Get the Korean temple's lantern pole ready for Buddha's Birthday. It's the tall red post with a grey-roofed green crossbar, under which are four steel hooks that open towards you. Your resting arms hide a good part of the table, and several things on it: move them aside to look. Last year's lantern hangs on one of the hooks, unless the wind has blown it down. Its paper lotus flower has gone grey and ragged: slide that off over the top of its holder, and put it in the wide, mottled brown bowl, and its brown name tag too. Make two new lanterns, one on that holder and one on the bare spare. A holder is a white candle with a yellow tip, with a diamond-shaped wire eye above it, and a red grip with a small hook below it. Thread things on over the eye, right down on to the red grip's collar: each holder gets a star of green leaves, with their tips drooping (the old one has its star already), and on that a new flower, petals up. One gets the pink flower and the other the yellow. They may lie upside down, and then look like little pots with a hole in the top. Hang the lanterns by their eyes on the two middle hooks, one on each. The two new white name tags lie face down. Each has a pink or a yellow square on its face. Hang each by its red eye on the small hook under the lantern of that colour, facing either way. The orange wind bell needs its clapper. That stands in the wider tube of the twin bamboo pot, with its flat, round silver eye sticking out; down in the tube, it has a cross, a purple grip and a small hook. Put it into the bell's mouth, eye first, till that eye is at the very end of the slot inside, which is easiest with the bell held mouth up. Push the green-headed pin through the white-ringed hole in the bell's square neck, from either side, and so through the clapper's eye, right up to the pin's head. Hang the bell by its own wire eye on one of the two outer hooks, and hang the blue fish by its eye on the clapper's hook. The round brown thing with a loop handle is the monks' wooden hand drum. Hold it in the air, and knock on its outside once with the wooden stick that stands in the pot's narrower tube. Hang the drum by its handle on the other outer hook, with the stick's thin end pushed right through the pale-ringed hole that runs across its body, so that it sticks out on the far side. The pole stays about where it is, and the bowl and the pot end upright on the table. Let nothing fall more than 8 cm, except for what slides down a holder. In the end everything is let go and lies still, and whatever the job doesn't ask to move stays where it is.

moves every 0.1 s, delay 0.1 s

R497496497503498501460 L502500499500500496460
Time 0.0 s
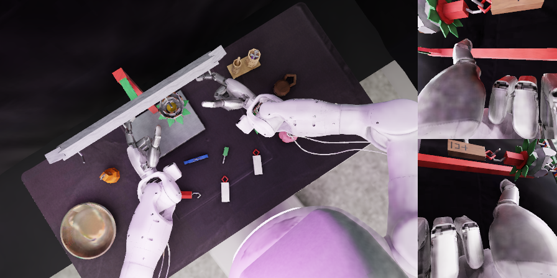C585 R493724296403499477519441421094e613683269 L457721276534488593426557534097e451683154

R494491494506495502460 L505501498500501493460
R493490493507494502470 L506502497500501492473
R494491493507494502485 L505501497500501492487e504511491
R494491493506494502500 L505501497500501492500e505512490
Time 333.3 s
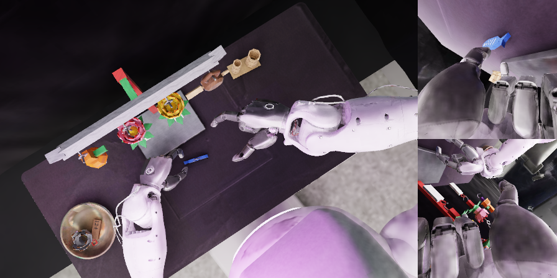C585 R511692260443570456551487415088e628629266 L477753246552583519467499594031e465702137

L502502501
L503502501500501502500
L503502500
L502502501500501502500
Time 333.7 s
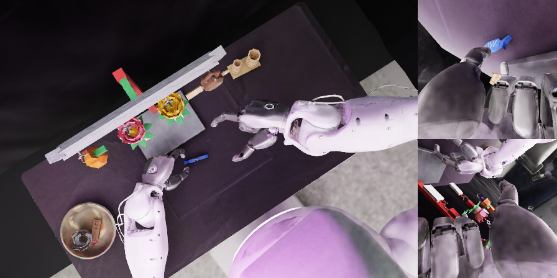C585 R511692260443570456551487415088e628629266 L478754246550585517469499595031e465702137

L502502501499501503500e496497502
L503501501
L502501501500500501500
hold
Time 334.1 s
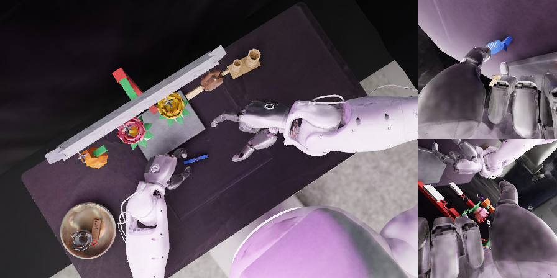C585 R511692260443570456551487415088e628629266 L479754246548586516470499595031e464702138

hold
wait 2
L503502501
L506504502
L506505502500501501500
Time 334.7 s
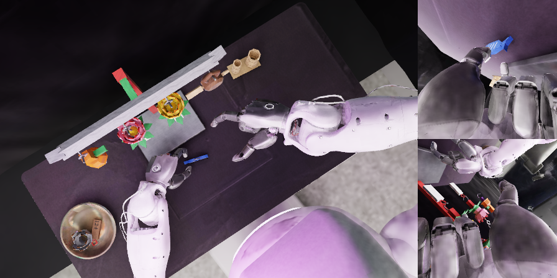C585 R511692260443570456551487415088e628629266 L481755247548586516470499595031e465702138

L505505502
L505504502
L504503501
L502504501
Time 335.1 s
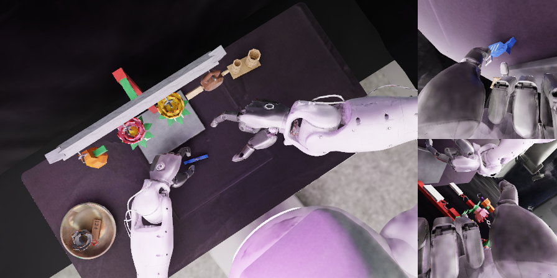C585 R511692260443570456551487415088e628629266 L483757248547587516470499596031e466703139

L501505501
L502504500
L502503500
L502504500
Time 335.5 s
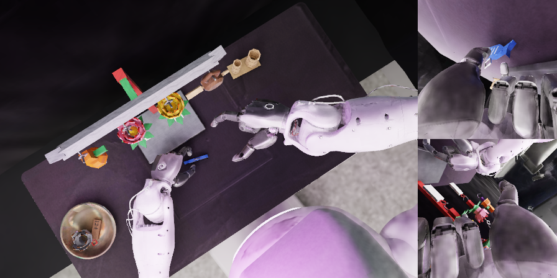C585 R511692260443570456551487415088e628629266 L483759248547587516470499595031e466703140

L501504500
L501503500
L501503500
L501504500
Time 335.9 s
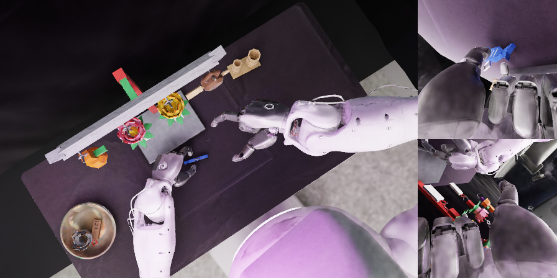C585 R511692260443570456551487415088e628629266 L483760248547587516470499595031e467704140

L501504500
L501504500
L500503500
L500503500
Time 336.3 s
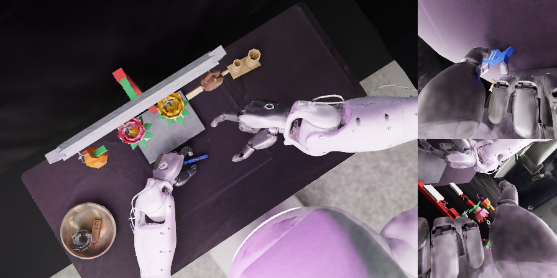C585 R511692260443570456551487415088e628629266 L484762248547587516470499595031e467704141

L501504500
L501502500
L500500500500501500484
L500500500500501500484
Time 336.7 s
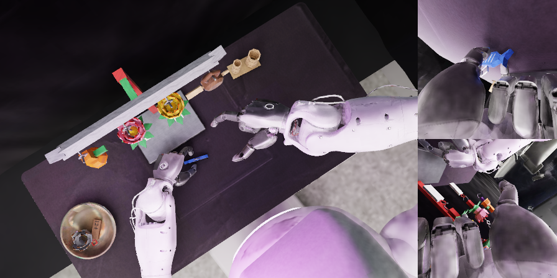C585 R511692260443570456551487415088e628629266 L484762248547587516471499596024e467704141

L500500500500500500495
hold
hold
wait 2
L500500499500500500483
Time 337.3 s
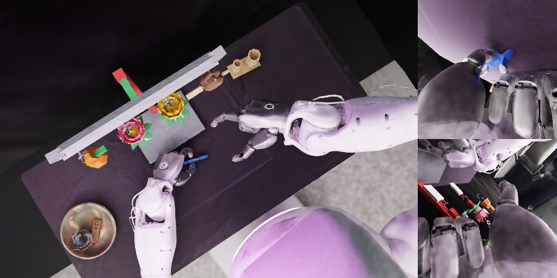C585 R511692260443570456551487415088e628629266 L484763248547587516471499596017e467704141

L500500499500500500483
hold
hold
hold
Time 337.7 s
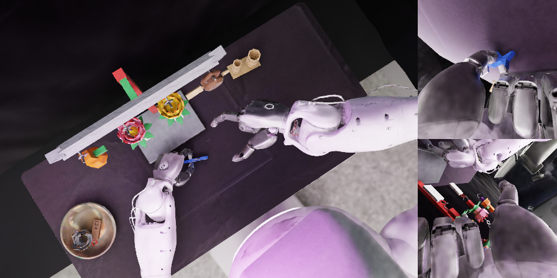C585 R511692260443570456551487415088e628629266 L484762248547587516471499596007e467704140

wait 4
L499486500
L498472500
L486470495501496499496
L475471491501492499496
L467473489500489500496
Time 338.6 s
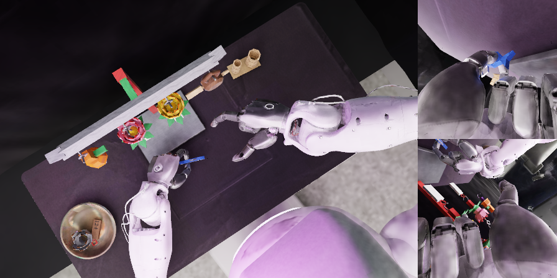C585 R511692260443570456551487415088e628629266 L478750246547586520465498594007e464701135

L463473489501487500496
L461473488501487499496
L461473488501486499496
L463474486502486500496
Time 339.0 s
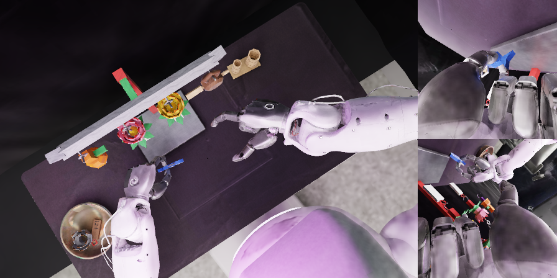C585 R511692260443570456551487415088e628629266 L461737241542585531446496584007e461696126

L464474483502486501496
L463473484500488502496
L463473485499489502496
L462473494498491502496
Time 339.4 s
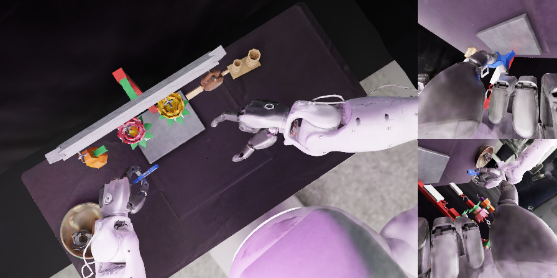C585 R511692260443570456551487415088e628629266 L445725235534585540431494572007e459690120

L462474503497493503496
L461472510497493503496
L461473513496493502496
L480485508498497501496
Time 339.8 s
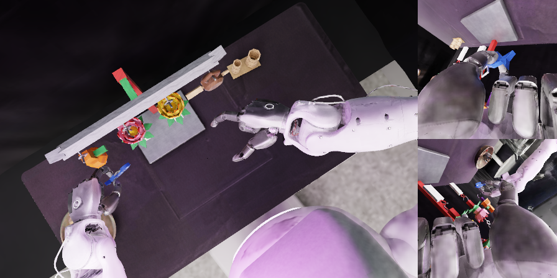C585 R511692260443570456551487415088e628629266 L428714237526589538423495564007e456687123

L497496502
hold
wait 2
L500501504
L500502508
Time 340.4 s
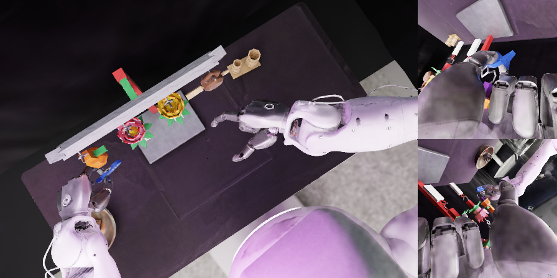C585 R511692260443570456551487415088e628629266 L427713239526589538423495564007e455687126

L501501506
L501501505
L499502506
L499501505
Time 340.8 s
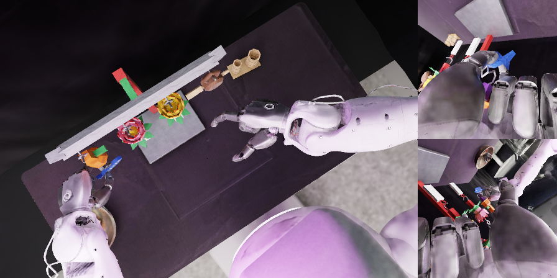C585 R511692260443570456551487415088e628629266 L426714241526589538423495564007e454688129

L499501504
L498501504
L498501504
L498502504
